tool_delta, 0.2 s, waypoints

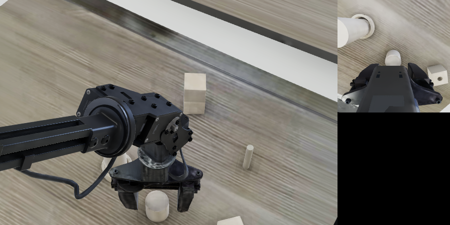R -13 540 286, -1 100 -1, 100 1 -2, 47. Camera 592, 0 80 61, 100 0 0

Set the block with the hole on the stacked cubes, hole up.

R493528483499500490501
